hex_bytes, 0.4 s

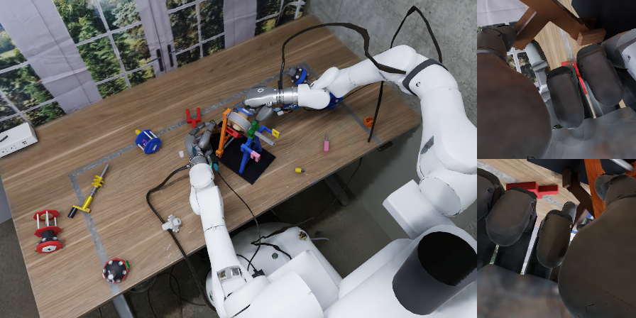R 13 999 722, -47 86 -20, 73 26 -63, 27, tips -58 -135 235, -56 -171 236, -24 -130 145, -1 -129 144, 15 -131 138. L -95 999 717, 62 1 79, -52 75 40, 13, tips -51 157 218, -52 179 219, -26 152 124, -7 162 127, 13 158 114. Camera 1093, 0 87 50, 100 0 0

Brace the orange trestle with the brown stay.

800800800800800800B158008008008008008008008008008008008008008008008157F27FB803802850FFF800800800800800800800800800800800800800800800
